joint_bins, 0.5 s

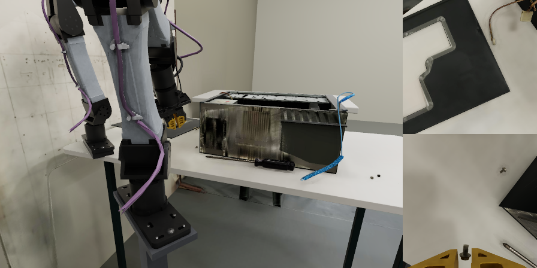R joints 55 71 44 -37 7 -25, 181 -11 111, 36 28 -89, 92 -25 29, 5. L joints 12 77 99 -84 6 12, 272 272 326, 47 0 -88, -2 -100 -1, 93. Camera -134 -599 289, 54 78 -30, 82 -57 0

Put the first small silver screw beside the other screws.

62 105 123 111 108 94 2 128 128 128 128 128 128 255
